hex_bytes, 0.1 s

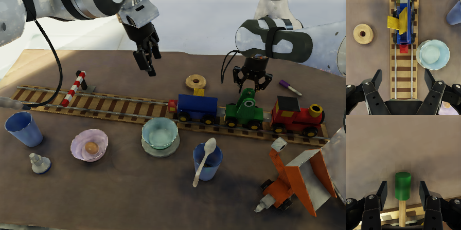R 267 669 656, -5 99 -12, 92 0 -40, 48. L -66 478 585, 25 97 -4, -17 1 -99, 79. Camera 705, -2 77 63, 100 3 0

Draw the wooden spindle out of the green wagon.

7FF80081E80080080073B8008008008008008001A1
